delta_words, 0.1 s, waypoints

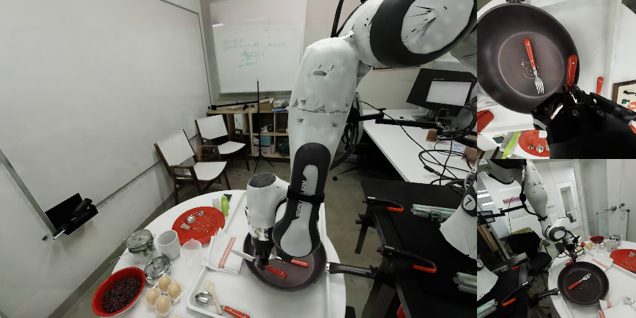R 36 608 432, 1 100 2, -49 2 -87, 15. Camera 712, -4 44 90, 100 8 0

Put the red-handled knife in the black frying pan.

R right 46 up 10 away 19 tipnear 1 ccw 6 close 15
